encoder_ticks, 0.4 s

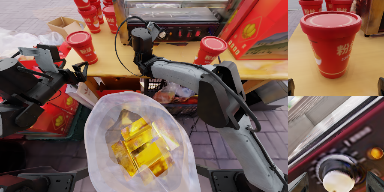R joints 38 153 127 27 39 36, 620 3 73, 100 -2 0, -2 -81 -59, 65. L joints -10 84 31 44 1 0, 419 275 72, 97 -18 -16, -18 -98 1, 98. Camera 109 -1 344, 49 -1 -87, -2 -100 1
2485,3791,3489,2352,2497,2461,65,1933,3001,2397,2546,2056,2046,98

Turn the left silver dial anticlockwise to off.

2479,3793,3486,2346,2471,3036,61,1933,3001,2397,2546,2056,2046,98
